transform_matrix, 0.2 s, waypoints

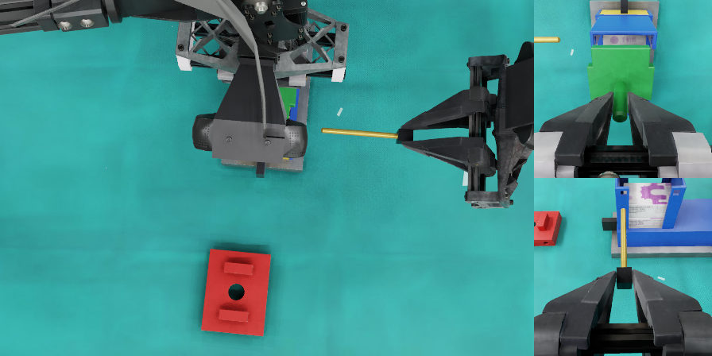R 18 -156 135, 8 88 -47, 100 -9 0, 13. L 69 3 186, 1 -1 -100, 9 100 -1, 11. Camera -160 -6 800, 19 1 -98, 0 -100 -1
right matrix: 0.043 0.996 0.081 0.018 0.464 -0.092 0.881 -0.156 0.885 0.000 -0.466 0.135; gripper: 0.013
left matrix: -0.996 0.091 0.007 0.069 0.091 0.996 -0.009 0.003 -0.008 -0.009 -1.000 0.186; gripper: 0.011

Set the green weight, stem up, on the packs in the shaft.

right gripper: 0.000
left matrix: -0.995 0.098 0.005 0.067 0.098 0.995 0.007 0.005 -0.005 0.008 -1.000 0.160; gripper: 0.000
